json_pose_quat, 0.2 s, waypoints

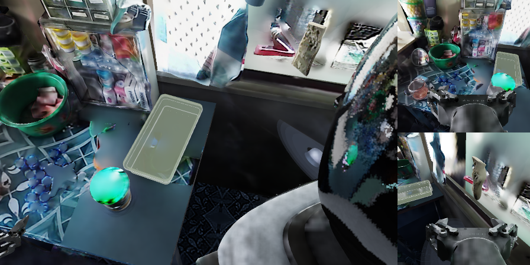R 296 -461 270, 74 30 -60, 37 -93 0, 102. L 304 469 281, 75 -30 -58, -37 -93 0, 102. Camera -10 168 873, 50 -20 -84, -36 -93 0
{"right": {"position": [0.296, -0.461, 0.270], "rotation": [0.086, -0.877, -0.171, -0.441], "gripper": 0.102}, "left": {"position": [0.304, 0.469, 0.281], "rotation": [0.086, 0.873, -0.170, 0.448], "gripper": 0.102}}

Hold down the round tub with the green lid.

{"left": {"position": [0.304, 0.470, 0.278]}}
